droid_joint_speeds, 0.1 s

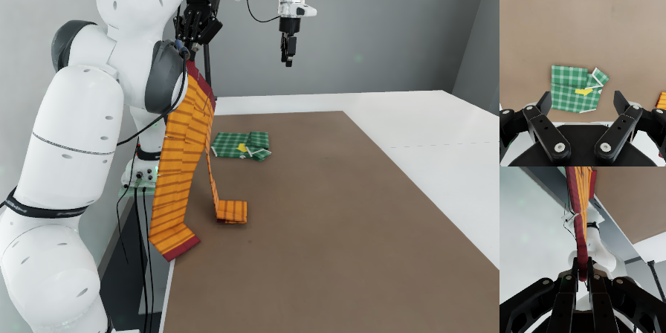R joints 37 28 42 -37 -12 28 20, 215 -28 460, -30 -44 -85, 79 -61 3, 12. L joints -1 -5 -2 -95 -1 89 0, 526 411 342, -4 -1 -100, 1 -100 1, 88. Camera 297 -800 595, 7 87 -49, 100 -8 0

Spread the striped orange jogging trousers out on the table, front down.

[-0.25, -0.43, 0.23, -0.64, 0.06, 0.18, -0.33, 1.00, 0.00, 0.00, 0.00, 0.00, 0.00, 0.00, 0.00, 0.00]
